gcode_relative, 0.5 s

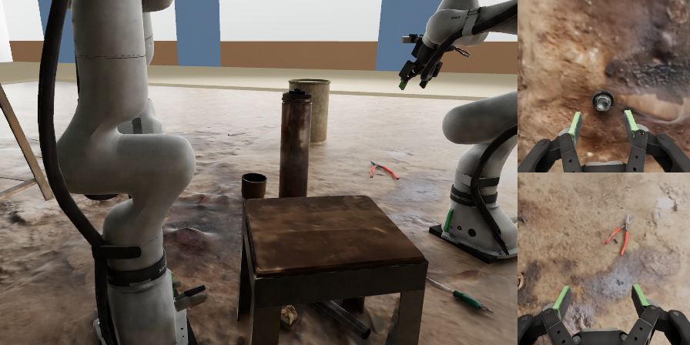R 349 -528 397, 49 0 -87, 2 -100 1, 91. L 380 385 66, 7 -5 -100, -57 -82 0, 66. Camera -739 523 555, 87 -37 -32, -39 -92 0

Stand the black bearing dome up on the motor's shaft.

T2 G91 G1 X1.2 Y-1.3 Z-21.7 A-0.7 B-2.4 C0.0 S65.9
